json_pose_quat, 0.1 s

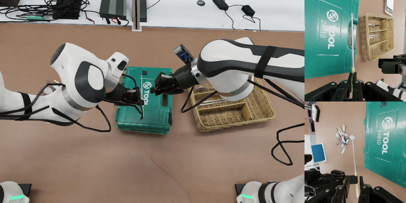R 357 -47 282, -2 71 -71, 3 -71 -71, 25. L 329 7 239, 6 -70 -71, 2 -71 71, 6. Camera -2 2 903, 45 -5 -89, 0 -100 6
{"right": {"position": [0.357, -0.047, 0.282], "rotation": [0.382, -0.924, -0.015, 0.004], "gripper": 0.025}, "left": {"position": [0.329, 0.007, 0.239], "rotation": [0.382, 0.924, 0.021, 0.021], "gripper": 0.006}}

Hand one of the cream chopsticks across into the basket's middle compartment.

{"right": {"position": [0.369, -0.023, 0.259], "rotation": [0.381, -0.925, -0.017, -0.001], "gripper": 0.024}, "left": {"rotation": [0.383, 0.923, 0.022, 0.022], "gripper": 0.000}}
